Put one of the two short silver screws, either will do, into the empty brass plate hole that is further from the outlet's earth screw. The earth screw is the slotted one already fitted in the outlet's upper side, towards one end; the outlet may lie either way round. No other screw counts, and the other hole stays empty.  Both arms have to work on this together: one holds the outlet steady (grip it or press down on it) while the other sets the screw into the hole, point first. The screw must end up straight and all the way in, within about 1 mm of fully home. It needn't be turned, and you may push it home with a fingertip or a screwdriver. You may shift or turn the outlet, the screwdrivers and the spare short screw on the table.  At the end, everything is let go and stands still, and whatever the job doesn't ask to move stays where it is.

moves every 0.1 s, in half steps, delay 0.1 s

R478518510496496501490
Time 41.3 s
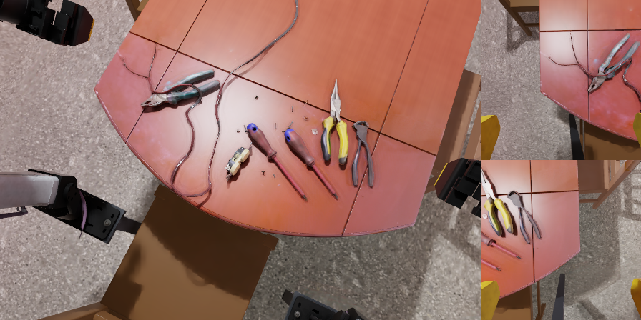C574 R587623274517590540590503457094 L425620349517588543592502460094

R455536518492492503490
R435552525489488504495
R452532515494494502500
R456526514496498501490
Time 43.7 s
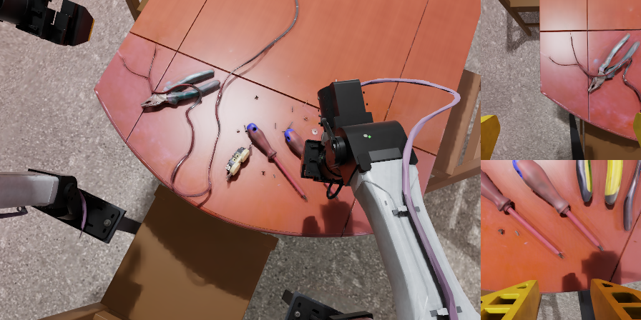C574 R538663294501599514599501487037 L425620349517588543592502460094

R452536519492496501491
R438548524487494500495
R452536519489496500500
R454536519490496501493
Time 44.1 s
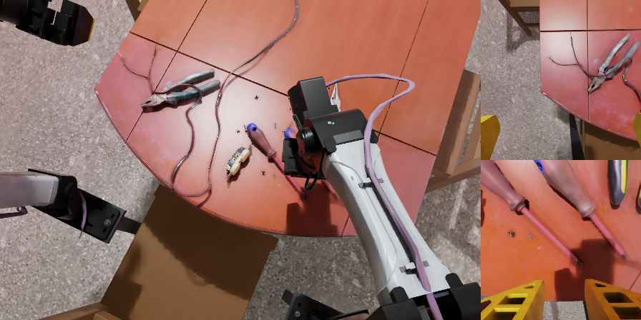C574 R530671297501600508600499492028 L425620349517588543592502460094

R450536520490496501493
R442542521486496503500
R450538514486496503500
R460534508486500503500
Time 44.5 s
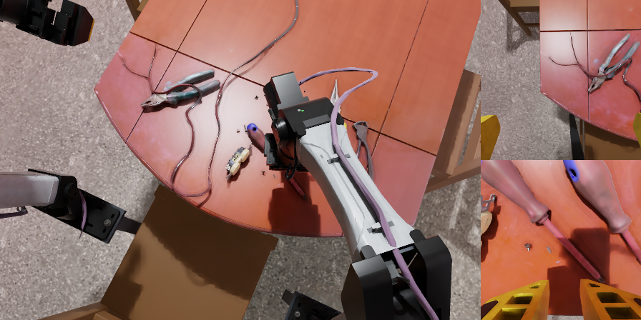C574 R523677302501600504600499495021 L425620349517588543592502460094

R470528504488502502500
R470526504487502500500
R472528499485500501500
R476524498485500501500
